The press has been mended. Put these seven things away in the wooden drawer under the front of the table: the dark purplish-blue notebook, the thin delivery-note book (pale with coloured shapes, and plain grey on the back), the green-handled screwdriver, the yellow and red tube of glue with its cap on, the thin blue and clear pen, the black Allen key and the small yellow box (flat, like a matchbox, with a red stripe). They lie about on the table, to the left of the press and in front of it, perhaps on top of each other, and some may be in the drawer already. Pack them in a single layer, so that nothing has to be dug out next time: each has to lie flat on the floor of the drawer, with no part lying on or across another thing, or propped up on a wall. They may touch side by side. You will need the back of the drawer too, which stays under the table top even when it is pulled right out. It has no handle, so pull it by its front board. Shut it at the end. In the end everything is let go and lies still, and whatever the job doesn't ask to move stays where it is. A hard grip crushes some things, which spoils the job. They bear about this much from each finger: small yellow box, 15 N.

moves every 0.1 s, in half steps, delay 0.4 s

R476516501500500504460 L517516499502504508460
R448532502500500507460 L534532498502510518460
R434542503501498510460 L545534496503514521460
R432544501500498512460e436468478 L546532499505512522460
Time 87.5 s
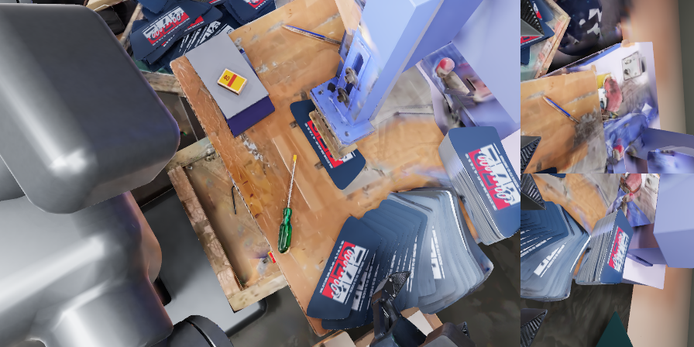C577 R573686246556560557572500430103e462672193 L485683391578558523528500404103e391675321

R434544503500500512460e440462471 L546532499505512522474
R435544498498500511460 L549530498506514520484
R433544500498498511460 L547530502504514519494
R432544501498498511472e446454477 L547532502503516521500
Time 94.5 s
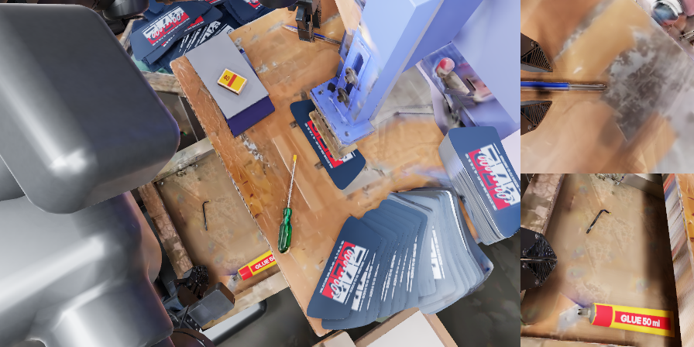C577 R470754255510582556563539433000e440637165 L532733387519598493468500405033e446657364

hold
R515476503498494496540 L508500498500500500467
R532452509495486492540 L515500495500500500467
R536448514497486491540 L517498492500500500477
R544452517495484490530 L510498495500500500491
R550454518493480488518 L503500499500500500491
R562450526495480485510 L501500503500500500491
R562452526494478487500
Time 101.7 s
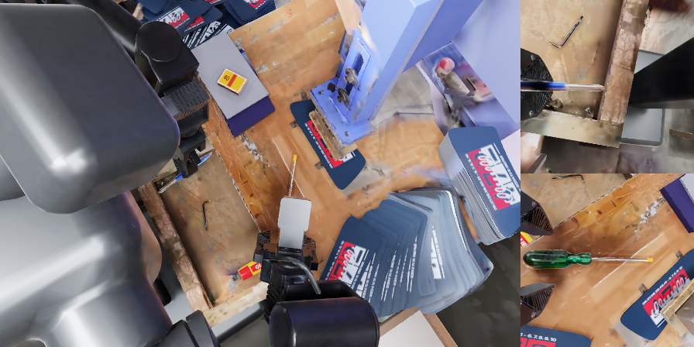C577 R515723270505591541599500487057e514644169 L461749309487597480440509580010e408657370

L511520505
L507522504
Re509492501 L503520502
Re509492501 L502516501
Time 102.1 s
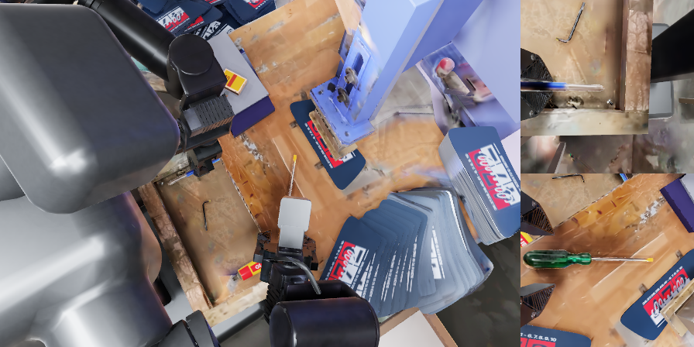C577 R515723270505591541599500487057e515644169 L466752311482598489452500587010e418661367

L502514501
L501514503
L502512501
L502510501
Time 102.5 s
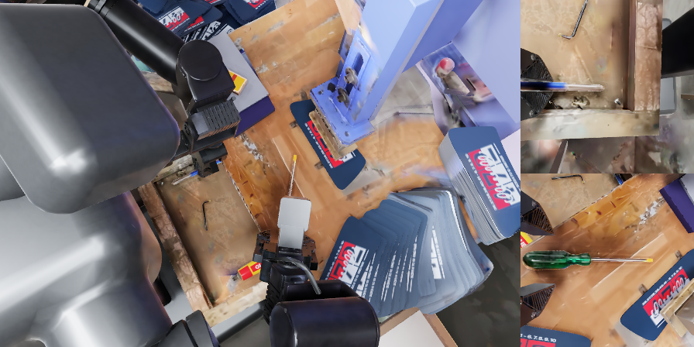C577 R515723270505591541599500487057e515643169 L468756312481598491453499588010e421662366

L502510501
L502508501
L500504500
Le493504496
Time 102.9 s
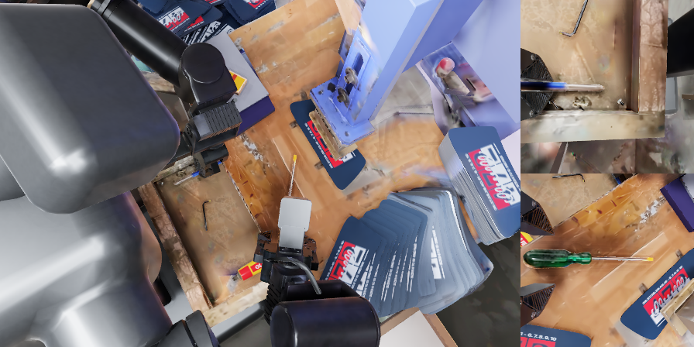C577 R515723270505591541599500487057e515643169 L468758312481598491453499588010e422663365

hold
L496502500
hold
hold
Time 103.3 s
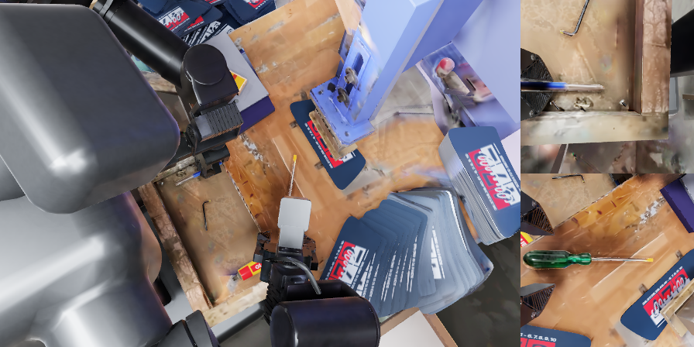C577 R515723270505591541599500487057e516643169 L469759312481598491453499588010e422663365

L499502502500500500516
L501500503500500500516
L505470492502500497514
L508440481502500494506
L513464454502500489500
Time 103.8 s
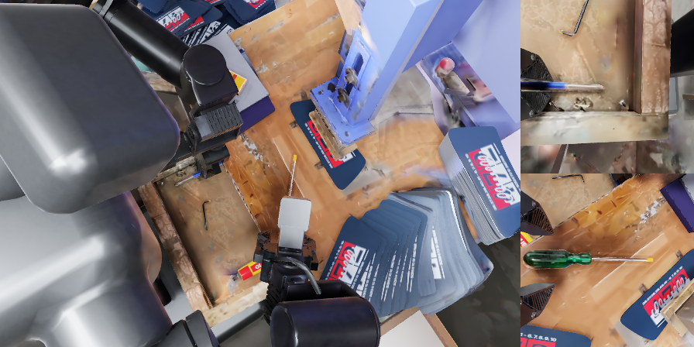C577 R515723270505591541599500487057e516643169 L469759312481598491453499588011e421663365

L516504442507500485500
L512520422504502486500
L504510446500502493500
L506508454502500494500
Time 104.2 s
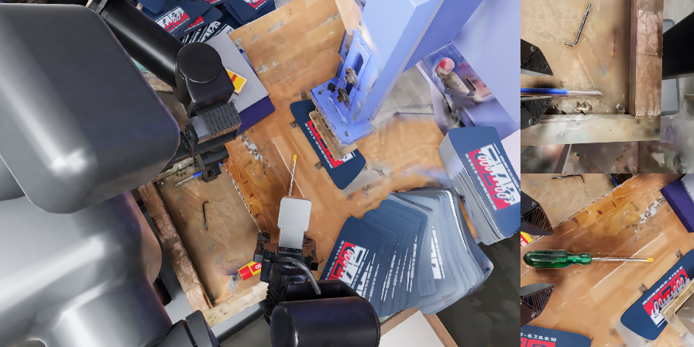C577 R515723270505591541599500487057e516643169 L470753310484598493453499588025e420664364

L513512458504500491500
L505512448500502493500
L505512463502500494500
L505510470
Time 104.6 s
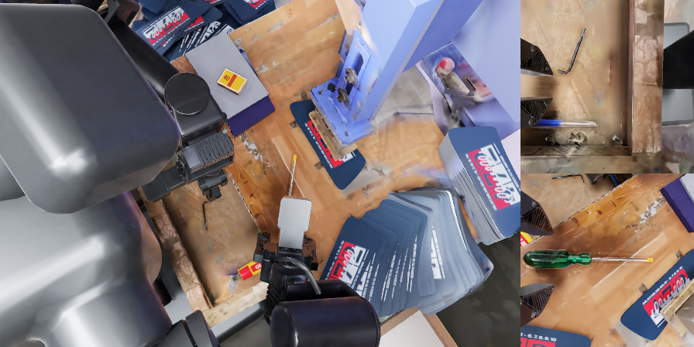C577 R515723270505591541599500487057e516643169 L473756300492600497453499588025e421668358

L503508473499500497500
L506506480502500497500
L501504487
L498504492
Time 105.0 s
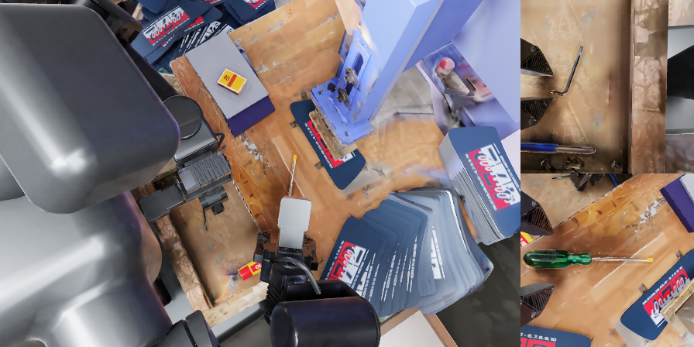C577 R515723270505591541599500487057e516643169 L475758293498600500453499588025e421671353

L498508496
L498510496
L499510497
L499510497
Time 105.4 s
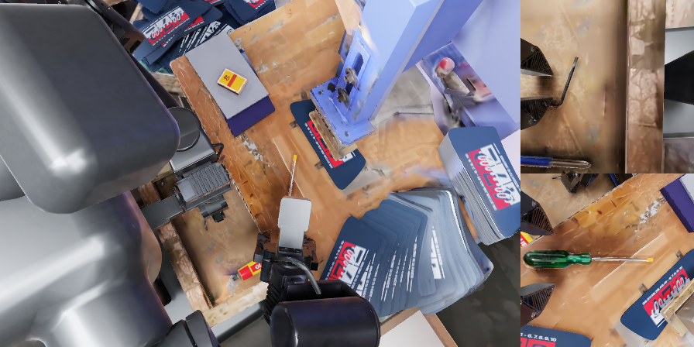C577 R515723270505591541599500487057e516643169 L476759290499600501453499588025e422672350

L500508496
L500504496
hold
hold
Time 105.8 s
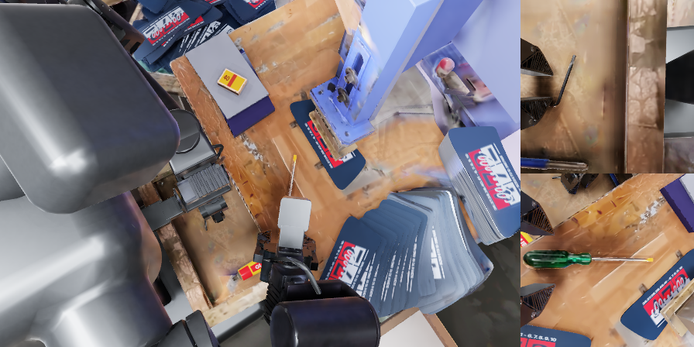C577 R515723270505591541599500487057e516643169 L476761290499600501453499588025e422673350

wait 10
L498504499
L498506499
L498506499
L498506499
L497506501
L497506501
L497506501
L497506501
L497506501
L497506501
L497506501
L497506501
L497506501
L497506501
L497506501
R500500500500500500492 L497502501
R500500500500500500492 L497500501
R500500500500500500494 L489500495
L479500491
L473500487
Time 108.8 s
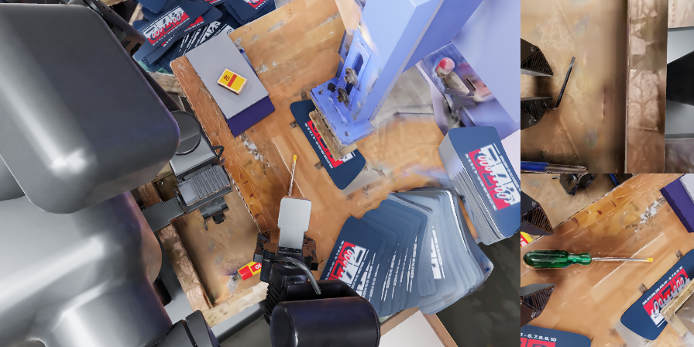C577 R515723270505591541599500487056e516643169 L476761289500600501453499588025e422673350

L473500487
L468500484
L460500481
L455500478
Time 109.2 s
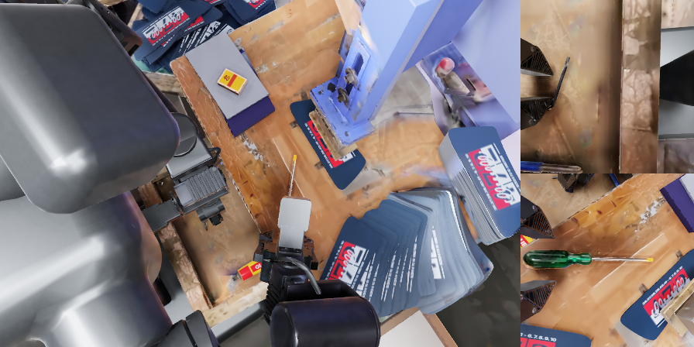C577 R515723270505591541599500487049e516643169 L473761288500600501453499588025e420673349

L455500478
L456500476
L456500476
L464500482
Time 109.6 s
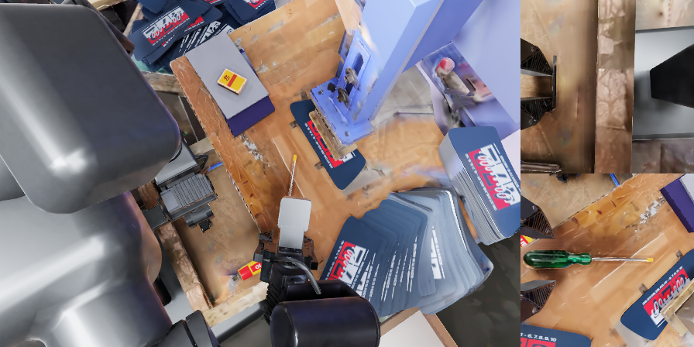C577 R515723270505591541599500487049e516643169 L467761285500600501453499588025e416673348

L474500488
L486500496
L491500496
L496500500
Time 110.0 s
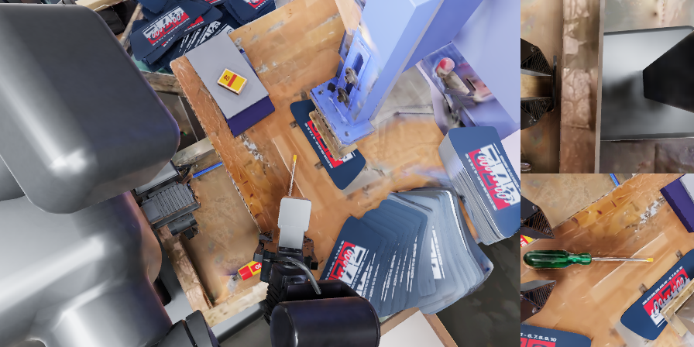C577 R515723270505591541599500487049e516643169 L459761280500600501453499588025e412674347

L496500500
L501492503
L507484504
L515464521497496501500
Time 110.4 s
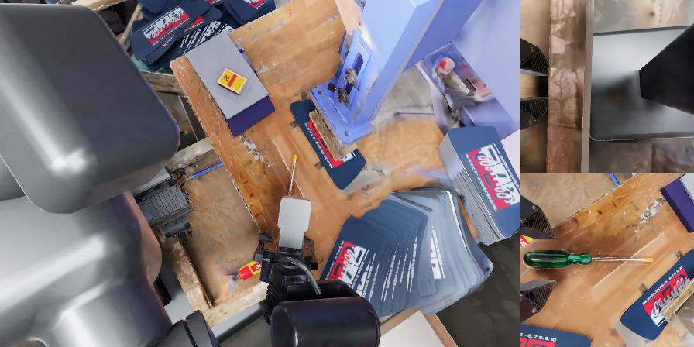C577 R515723270505591541599500487049e516643169 L458761280500600501453499588025e411674347

L521448537496492500500
L520456539498494499500
L521462545496492502500
L525460554493490503500
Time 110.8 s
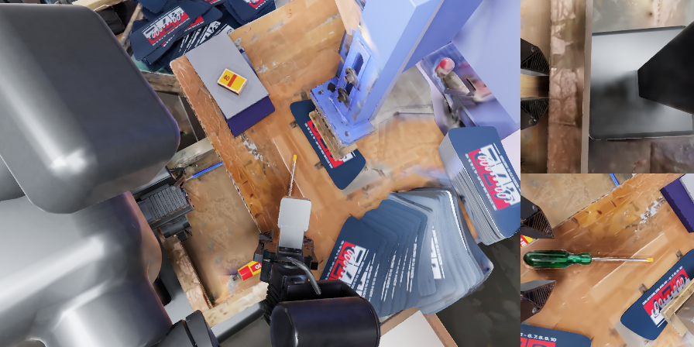C577 R515723270505591541599500487049e516643169 L458759280498600500452499588025e410673348

L531460566494488501500
L528462563494488501500
L531460563496488502500
L529460562496488502500
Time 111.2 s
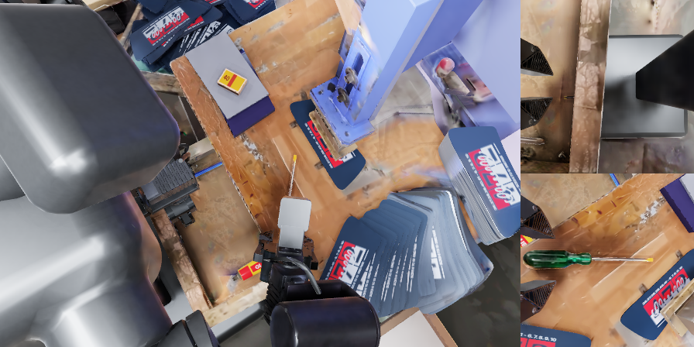C577 R515723270505591541599500487049e516643169 L461749289496600495447502584025e409669356

L531462563496488502500
L529464566496488502500
L531466566496488502500
L531468566495488504500
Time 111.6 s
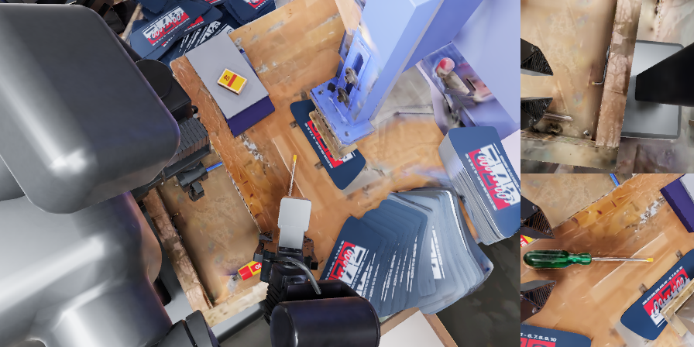C577 R515723270505591541599500487049e516643169 L465742299493599490440504580025e409664363

L532468568495486504500
L531470570496486502500
R500522507 L531474570496486502500
R501544517 L531476573497486505500
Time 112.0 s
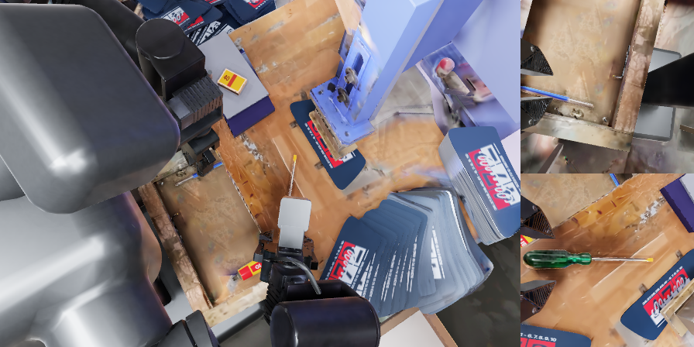C577 R515723270505591541599500487049e516643169 L469735310490598485434505575025e409658370

R493552522 L531476573497486505500
R493530515 L531478573497486505500
R493510507 L530480574496486507500
R498502506 L531482573496486507500
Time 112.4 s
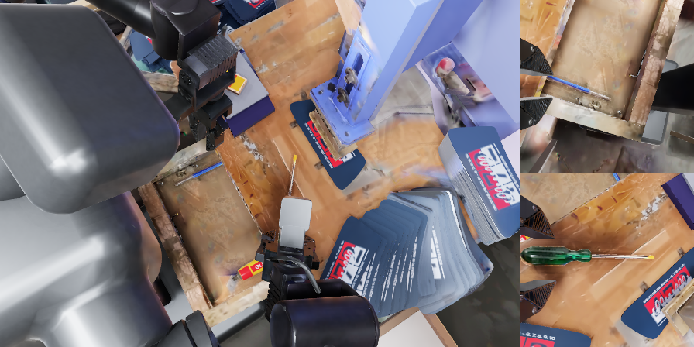C577 R516726271506591540599499487049e515644169 L474729322488597479427506568025e409652375

R498504503 L531482573496486507500
R498504503 L531482570496488507500e527478517
R498504503 L532482564497488505500e528478516
L524488544499492502500
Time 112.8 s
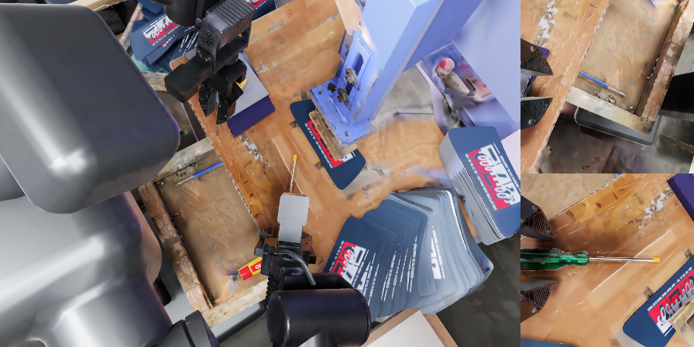C577 R515731273505591540599500487049e514648172 L479725335485595473420504560025e411648379

L518490535499494502500
L514490530498494503500
R498502503 L516490530498494503500
L517492525499496502500
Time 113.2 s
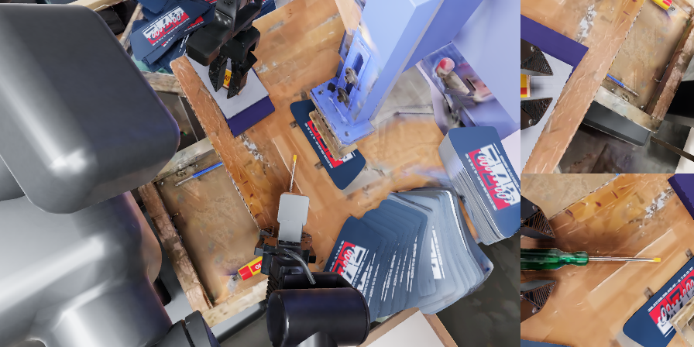C577 R515732273505591540599500487049e514649172 L484722348482593469415502553025e416644381

L516492520499496502500e518484509
L512492515e514480511
L510494518500498500500
L509494515
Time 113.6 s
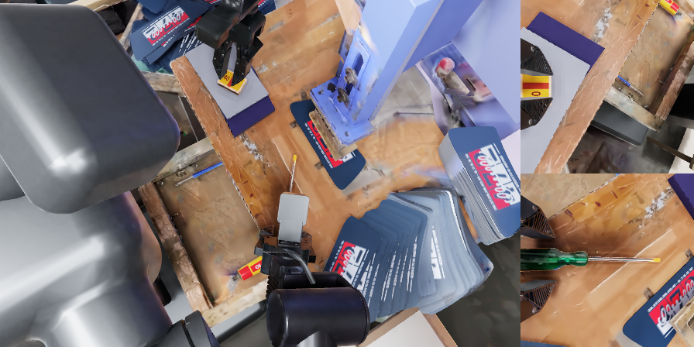C577 R515732273505591540599500487049e514649172 L485721353481592467413500550025e418643382

L507496512499496502500
R500502500 L506496509
L508496510e510486507
L506496506e507486507
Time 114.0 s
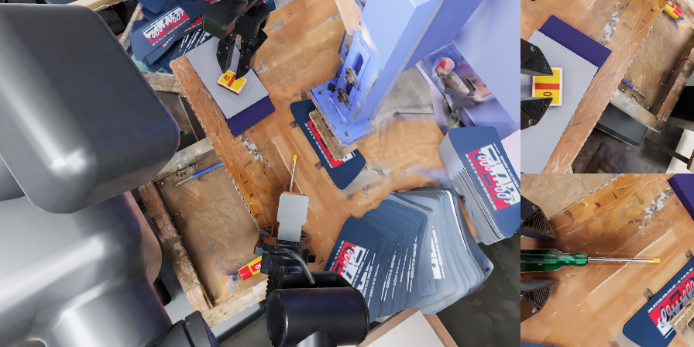C577 R515732274505591541599500487049e514649172 L487720357481592465412500548025e421641383

L505496508
L502498504
hold
hold
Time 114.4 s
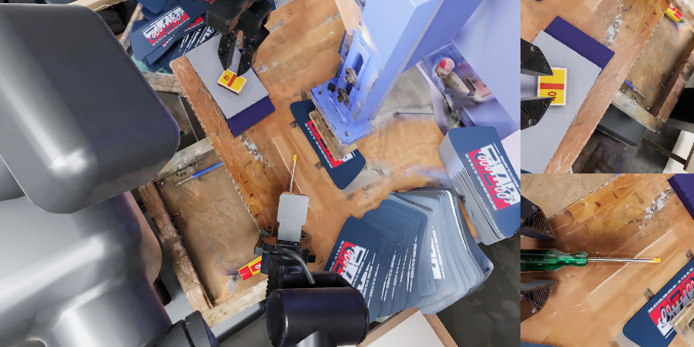C577 R515733274505591541599500487049e514649172 L488719358480591464412499547025e422640384

R500500500500500500463 L502498501500500500540
R502500501500500500463 L502498501500500500540
R502500501500500500472 L502500501500500500535
R500500500500500500487 L500500500500500500517
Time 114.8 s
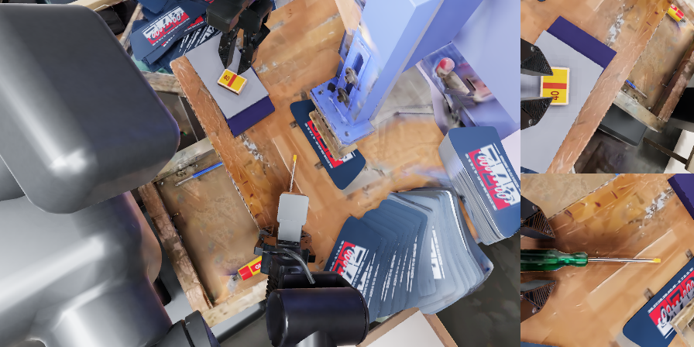C577 R515733274505591541599500487049e514649172 L488719358480591465412499547025e422640384

R500500500500500500486 L500500500500500500507
R500500500500500500486
hold
hold
